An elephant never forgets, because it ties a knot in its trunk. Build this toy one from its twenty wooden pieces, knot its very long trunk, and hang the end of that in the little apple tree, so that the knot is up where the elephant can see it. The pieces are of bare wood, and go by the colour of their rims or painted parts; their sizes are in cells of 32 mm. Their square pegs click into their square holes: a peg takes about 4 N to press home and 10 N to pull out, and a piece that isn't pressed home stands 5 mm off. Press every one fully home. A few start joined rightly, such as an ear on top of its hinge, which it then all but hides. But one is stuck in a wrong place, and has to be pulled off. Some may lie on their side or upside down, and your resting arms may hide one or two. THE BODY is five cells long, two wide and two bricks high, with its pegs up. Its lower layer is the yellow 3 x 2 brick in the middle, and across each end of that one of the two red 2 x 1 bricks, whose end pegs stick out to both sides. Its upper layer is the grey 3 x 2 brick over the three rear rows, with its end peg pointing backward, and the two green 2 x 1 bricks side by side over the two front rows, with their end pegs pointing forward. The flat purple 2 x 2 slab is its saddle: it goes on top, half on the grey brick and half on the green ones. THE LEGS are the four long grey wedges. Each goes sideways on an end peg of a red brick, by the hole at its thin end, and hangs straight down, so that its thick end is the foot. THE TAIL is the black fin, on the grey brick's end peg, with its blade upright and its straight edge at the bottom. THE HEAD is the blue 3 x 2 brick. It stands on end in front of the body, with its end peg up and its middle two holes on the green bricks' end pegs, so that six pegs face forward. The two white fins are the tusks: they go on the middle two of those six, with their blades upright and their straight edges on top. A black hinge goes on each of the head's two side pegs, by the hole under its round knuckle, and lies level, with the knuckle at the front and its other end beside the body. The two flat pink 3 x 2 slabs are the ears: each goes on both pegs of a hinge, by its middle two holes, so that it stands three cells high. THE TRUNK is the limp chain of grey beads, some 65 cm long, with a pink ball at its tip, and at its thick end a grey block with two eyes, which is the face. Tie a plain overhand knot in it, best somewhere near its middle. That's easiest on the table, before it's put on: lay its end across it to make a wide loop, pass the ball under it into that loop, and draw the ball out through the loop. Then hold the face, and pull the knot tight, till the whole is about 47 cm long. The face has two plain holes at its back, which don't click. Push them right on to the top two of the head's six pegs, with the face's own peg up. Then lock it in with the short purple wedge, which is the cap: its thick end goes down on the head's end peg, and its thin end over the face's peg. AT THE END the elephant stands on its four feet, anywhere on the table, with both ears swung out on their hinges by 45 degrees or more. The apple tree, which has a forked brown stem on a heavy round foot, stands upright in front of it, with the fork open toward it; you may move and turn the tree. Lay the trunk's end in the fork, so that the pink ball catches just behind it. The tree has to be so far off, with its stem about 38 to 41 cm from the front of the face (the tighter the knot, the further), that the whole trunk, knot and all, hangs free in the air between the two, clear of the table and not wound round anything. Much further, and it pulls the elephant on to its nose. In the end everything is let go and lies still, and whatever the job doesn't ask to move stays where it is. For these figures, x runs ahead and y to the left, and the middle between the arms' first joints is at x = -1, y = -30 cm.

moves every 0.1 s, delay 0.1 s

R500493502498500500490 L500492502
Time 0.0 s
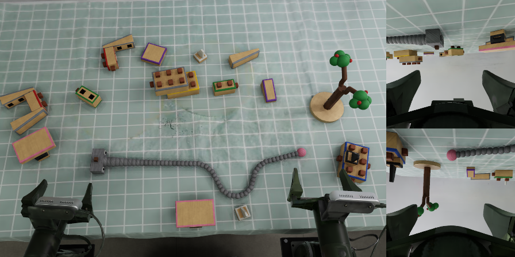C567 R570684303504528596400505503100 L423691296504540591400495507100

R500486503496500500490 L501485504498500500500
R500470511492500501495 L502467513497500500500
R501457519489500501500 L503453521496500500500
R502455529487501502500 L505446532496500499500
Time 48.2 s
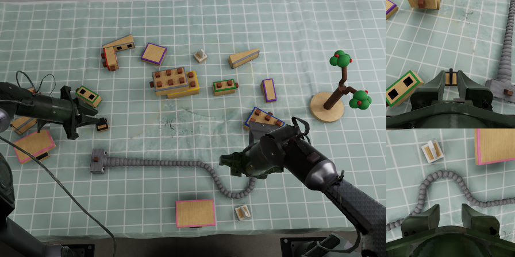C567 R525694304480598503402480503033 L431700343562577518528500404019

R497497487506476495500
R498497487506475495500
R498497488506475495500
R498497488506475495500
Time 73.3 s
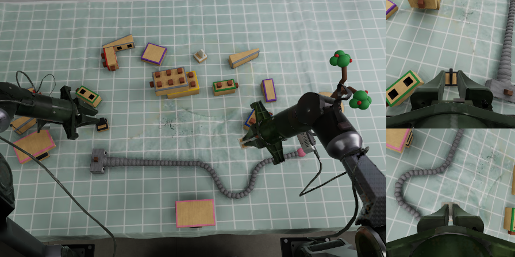C567 R530686323455589508472478593005 L431700343562577518528500404019

R510495517493522508496
R511495517494522508496
R511495517494522509496
R512496517494522509496
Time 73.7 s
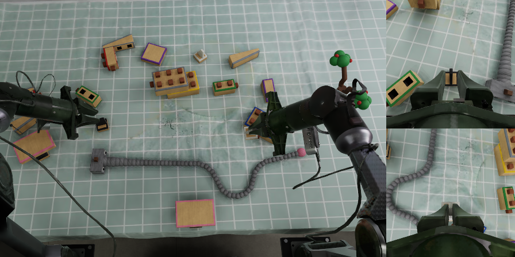C567 R533684328451586513495482598005 L431700343562577518528500404019

R513497517494521509496
R514503516494521510496
R514508515494521510496
R516514513494522510496
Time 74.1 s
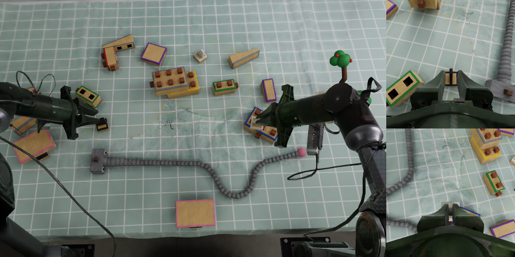C567 R538682335446581523524488596005 L431700343562577518528500404019

R516519509494521510496
R511516504495515507496
R508517502496511506496
R507517501496509505496
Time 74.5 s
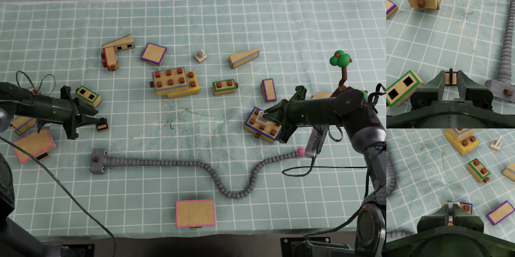C567 R543686338445578531543494590005 L431700343562577518528500404019

R507517500496508504496
R504517498497505503496
R502516497498502502496
R500516497
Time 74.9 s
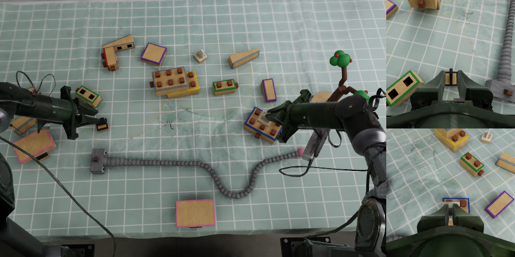C567 R545689340446576535551498586005 L431700343562577518528500404019

R499515497
R499512496
R499511495
R499512495
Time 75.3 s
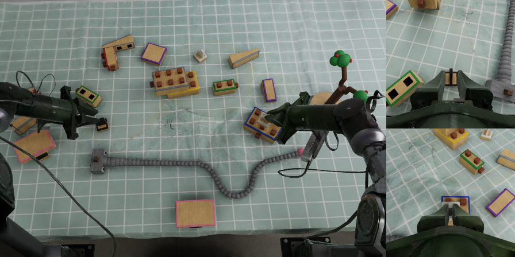C567 R545692340445576535552498586005 L431700343562577518528500404019

R499511495
R499509496
R499507496
R499507495
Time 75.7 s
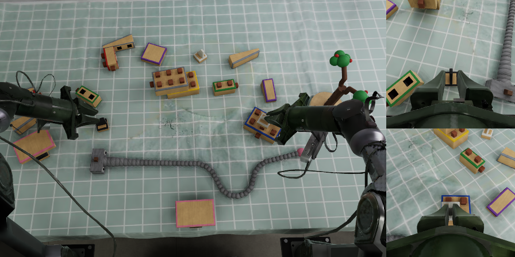C567 R545693340445576535552498586005 L431700343562577518528500404019

R499506495
R498506495
R498506495
R498506495
R498506495
R498506495
R498505496
R499504498
R499502499
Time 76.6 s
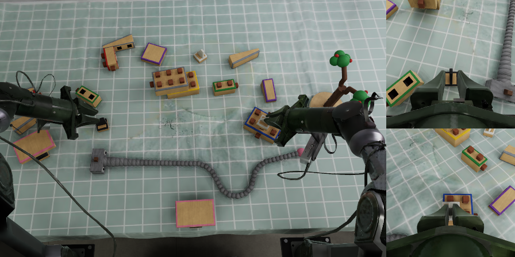C567 R545694339445576534551499586005 L431700343562577518528500404019

hold
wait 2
R500503499
R501504499499500500496
R501504499
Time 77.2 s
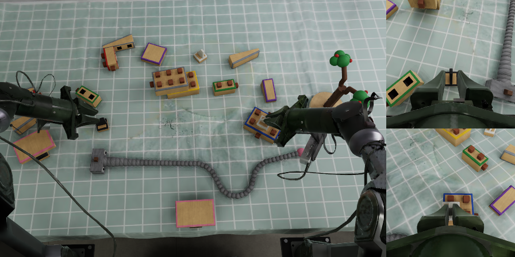C567 R545695339445576533551499586005 L431700343562577518528500404019

R501503500
R501502500
R501502500
R501504500
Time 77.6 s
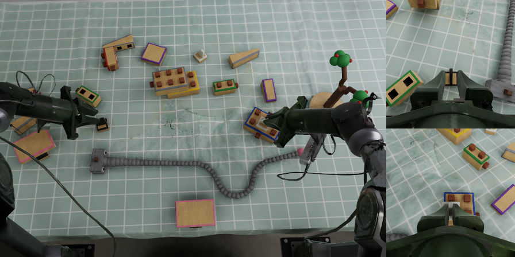C567 R545696339445577533551500586005 L431700343562577518528500404019

R501507501
R502508500499500499496
R503507499
R502506498
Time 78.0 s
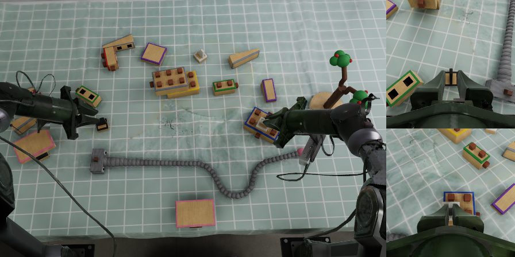C567 R545697339445576533551500586005 L431700343562577518528500404019

R502506498
R502506498
R502506498
R502506498
R502506498
R501505497
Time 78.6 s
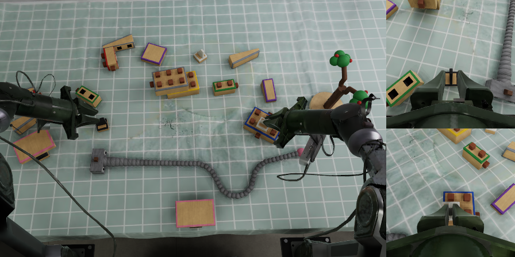C567 R546698339445577533551500586005 L431700343562577518528500404019

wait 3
R501504498499499499496
R501508497
R502513495498499498496
R503516493497499497496
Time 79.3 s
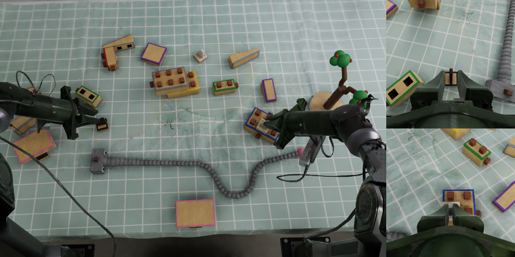C567 R546699338445577533551500586005 L431700343562577518528500404019

R504518492496499497496
R504518490495498497496
R505520490495498496496
R505519491495498496496
R505521490495498496496
R506523488494498495496
R506523488494498495496
R507524487494497494496
R507525486494497494496
R507524487494497494496
R507524487494497494496
R507524487494497494496
R507524487494497494496
R507524487494497494496
R507524487494497494496
R507524487494497494496
R507524487494497494496
R504516491496498496496
R502509495498499498496
R500505497499499499496
R499502498499500500496
R499503498499500500516
R499505496498499500516
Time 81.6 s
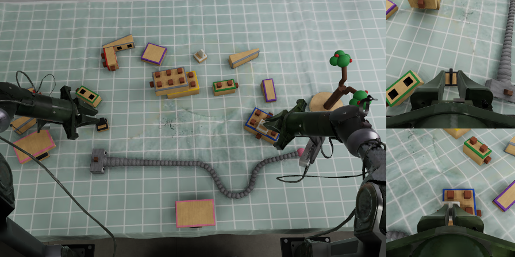C567 R546700338446578532551500586009 L431700343562577518528500404019

R499504497498499499510
R498498500
R498498501
R499498501
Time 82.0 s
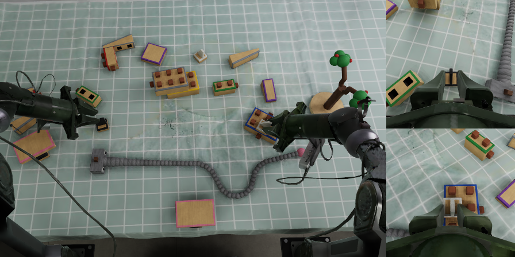C567 R546702337446579531551501586019 L431700343562577518528500404019

R499496501
R499496501
R501488500
R503480499
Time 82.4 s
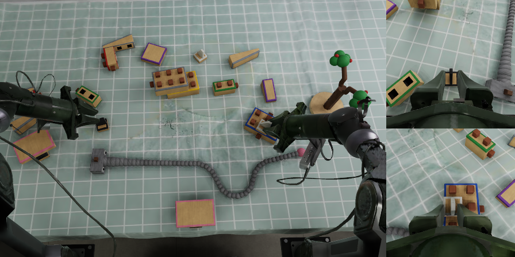C567 R547702337447579530551501586019 L431700343562577518528500404019

R504470500503497500500
R505460504506495499500
R503462511509490496500
R500467516511486493500
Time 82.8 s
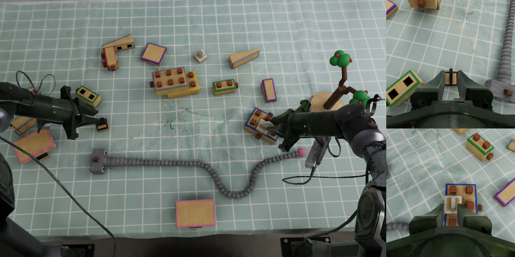C567 R548696336447580529548499588019 L431700343562577518528500404019

R497473519513483491500
R494476521514481490500
R492478521514480490513
R492479521513480490513
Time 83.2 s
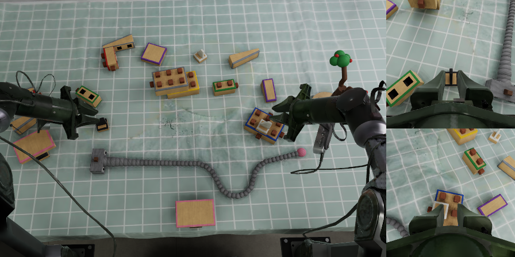C567 R548690342449581531532484593023 L431700343562577518528500404019

R492481522513480489506
R492483522513479489500
R492487522514479489500
R491490522514479490500
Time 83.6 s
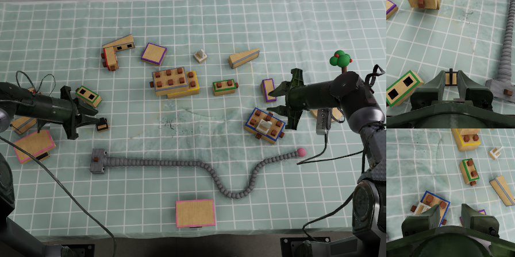C567 R546687349452582531509470595032 L431700343562577518528500404019

R491492523514480490500
R491492525515480489500
R491492526515480489500
R491491527515480489500
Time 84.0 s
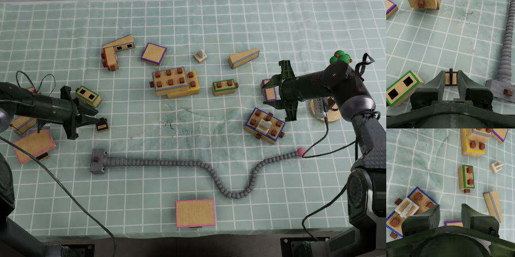C567 R543687355453583530485459590032 L431700343562577518528500404019

R491491527516480489500
R490491527516480489500
R489491527516480489500
R489492527516481489500
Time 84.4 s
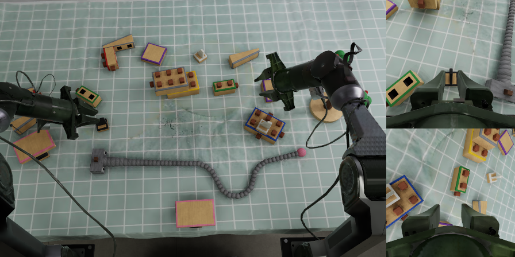C567 R540688363456584531458450576032 L431700343562577518528500404019

R488492526516481489500
R488491526516481489500
R487490526516480489500
R486490526516480489500
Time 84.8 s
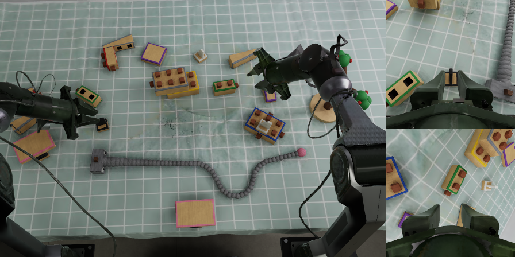C567 R536690369458584534438446557032 L431700343562577518528500404019

R485491526516480489500
R485491526516480489500
R484490525516481489500
R484490525517481489500
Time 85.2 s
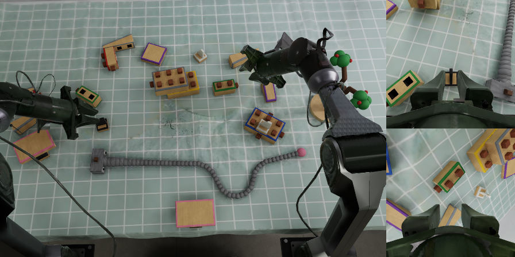C567 R532691375459584535424447538032 L431700343562577518528500404019

R483489525517481489500
R483490525517480489500
R482489524516480489500
R481489523516481489500
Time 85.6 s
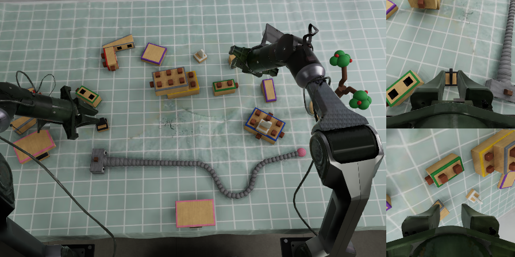C567 R526693382460583538412454510032 L431700343562577518528500404019

R480489523517481489500
R480489522517481489500
R479489522517481489500
R479489522517481490500
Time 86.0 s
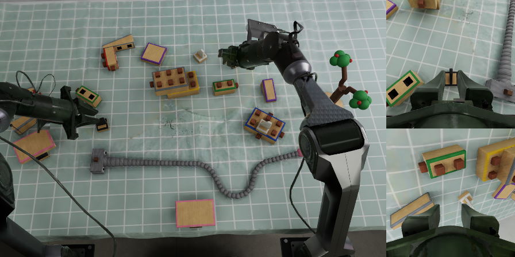C567 R520695387461583541408465484032 L431700343562577518528500404019

R478488521517481490500
R478488521517481489500
R478487519517482489500
R479487517516483490500
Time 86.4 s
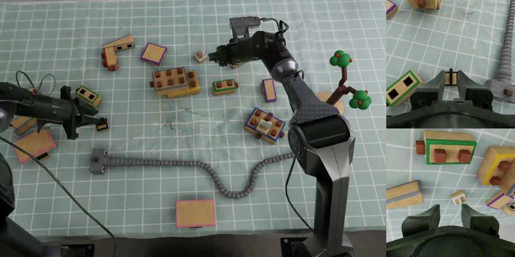C567 R514698391461581544410479461032 L431700343562577518528500404019

R483486515513487493500
R485485513512489495500
R487484512511491496500
R488484512510492496500
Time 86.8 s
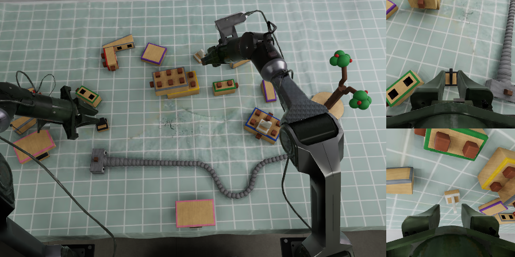C567 R509699394461580545416489447032 L431700343562577518528500404019

R488483511510492496500
R489483510509494497500
R489483509509494497500
R489483509509494498500
